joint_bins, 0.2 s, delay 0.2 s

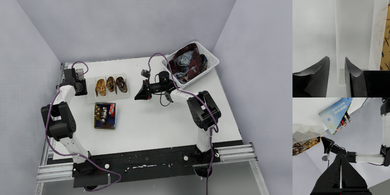R joints 25 111 65 30 -65 17, 339 25 158, -2 99 -12, -85 5 53, 0. L joints 8 112 81 -25 2 3, 460 369 65, 55 4 -83, 7 -100 0, 26. Camera -128 -1 987, 48 -3 -87, -9 -100 -2

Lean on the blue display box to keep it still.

128 128 128 128 128 128 0 117 116 124 119 121 122 0
